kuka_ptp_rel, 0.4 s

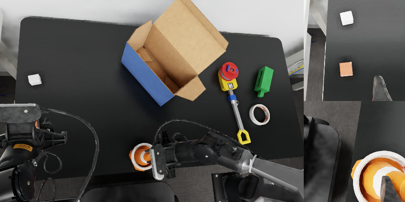R joints 55 93 -47 37 29 -69, 147 16 123, -4 49 -87, 100 8 0, 27. L joints 11 58 -49 -9 53 14, 259 317 269, 56 -3 -83, -6 -100 0, 38. Camera 163 197 850, 22 -27 -94, -12 -96 25

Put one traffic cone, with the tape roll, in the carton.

R: PTP_REL {A1 -0.03, A2 -1.96, A3 -2.33, A4 -3.17, A5 3.71, A6 3.66}
R: GRIP(20.6)
L: GRIP(38.1)
